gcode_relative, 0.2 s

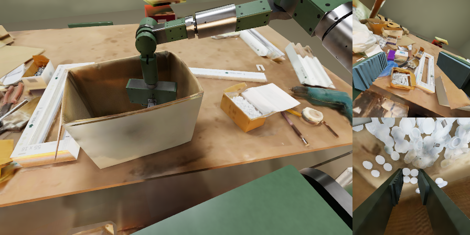R 563 -110 21, 8 -3 -100, 46 89 1, 25. L 419 472 391, 93 -1 -36, 11 -94 31, 86. Base. Head -21 49. Camera 135 -21 493, 61 -25 -75, -36 -93 1

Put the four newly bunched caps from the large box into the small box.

T1 G91 G1 X-4.2 Y2.3 Z22.2 A0.6 B1.4 C-0.2 S22.8
